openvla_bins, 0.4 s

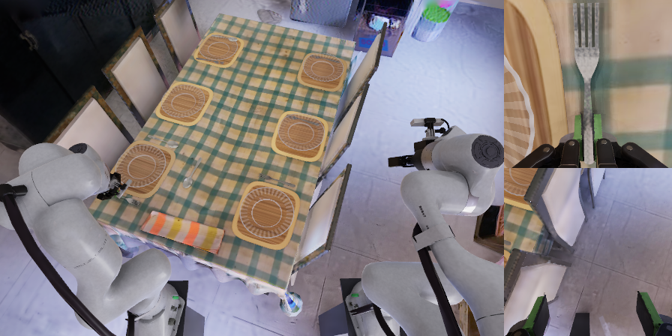R 479 -18 962, 1 4 100, 100 -5 -1, 88. L -590 113 1340, 1 51 86, -38 80 -47, 11. Camera 1225, -1 -51 -86

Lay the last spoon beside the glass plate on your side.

128 128 128 128 128 128 255 128 122 117 128 129 129 73
